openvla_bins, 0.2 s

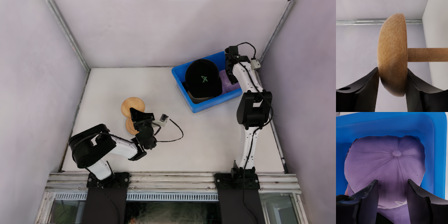R 370 -185 1046, 55 5 83, 33 91 -27, 37. L -164 0 907, -28 -82 50, 2 51 86, 35. Camera 965, -3 -51 -86

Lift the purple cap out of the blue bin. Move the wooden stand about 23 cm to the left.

128 128 128 128 128 128 0 126 127 125 128 127 126 0
